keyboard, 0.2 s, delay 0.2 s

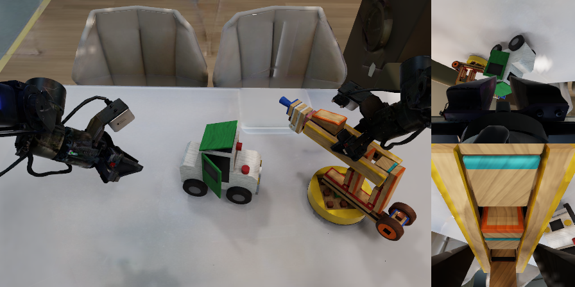R 276 516 443, -33 86 39, -76 0 -65, 67. L -152 485 355, 66 71 23, -56 27 78, 20. Camera 702, 0 76 64, 100 0 0

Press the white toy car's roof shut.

R> a2 s3 q5 x40 L> d25 r6 w16 k1 x14
